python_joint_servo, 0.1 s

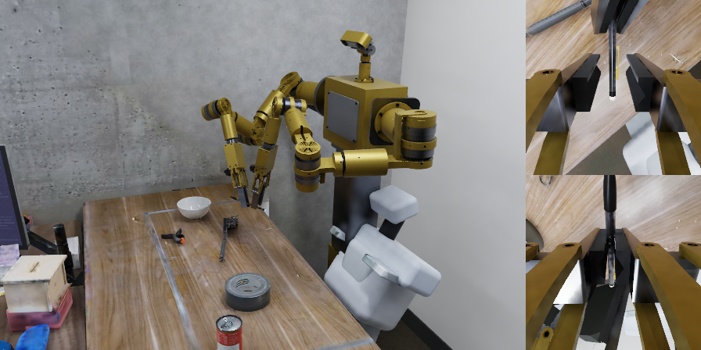R joints -39 99 88 -73 23 114 72, 424 14 157, -6 46 -89, -61 -72 -33, 6. L joints 3 93 -15 -82 -75 99 -54, 389 45 167, 15 -14 -98, -70 -72 0, 25. Camera 939 1615 883, -32 -88 -34, -94 34 0
right.servo_j([-0.680, 1.725, 1.531, -1.267, 0.407, 1.998, 1.253])
right.gripper.move(0.006)
left.servo_j([0.053, 1.631, -0.264, -1.435, -1.307, 1.734, -0.940])
left.gripper.move(0.025)

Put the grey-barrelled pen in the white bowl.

right.gripper.move(0.001)
left.servo_j([-0.005, 1.626, -0.318, -1.479, -1.361, 1.796, -0.980])
left.gripper.move(0.045)
